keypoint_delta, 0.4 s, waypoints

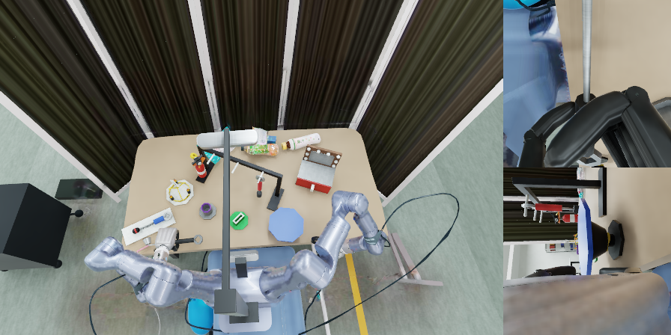R 258 1242 312, -82 16 55, 13 99 -8, 27, tips -10 94 127, -24 111 150, -27 73 96, -43 81 86, -57 79 69. L -353 1260 310, 46 89 7, -8 -4 100, 20, tips 18 88 119, 43 103 141, 37 72 85, 53 78 76, 67 77 62. Camera 1331, -1 88 48, 100 1 0

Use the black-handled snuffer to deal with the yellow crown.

R500500500499495500501505500t500500500i500500500r500500500 L405462493552463493550463533i500500500
